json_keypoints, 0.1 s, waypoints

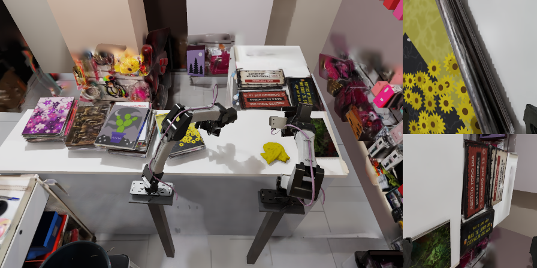R 306 -305 251, 79 20 -58, 57 9 82, 90. L 335 82 116, 44 45 -78, 2 -87 -48, 89. Camera -588 28 1178, 64 5 -77, 7 -100 0
{"right": {"points": [210.5, -328.4, 320.1, 274.2, -309.6, 206.1, 336.9, -299.8, 295.5]}, "left": {"points": [282.6, 29.0, 210.0, 336.5, 34.9, 89.9, 333.9, 129.9, 142.6]}}

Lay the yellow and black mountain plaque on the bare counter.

{"right": {"points": [209.3, -326.7, 321.8, 282.3, -307.5, 213.6, 336.2, -293.3, 308.0]}, "left": {"points": [274.1, 32.9, 204.1, 319.7, 47.0, 81.1, 317.1, 139.5, 139.4]}}
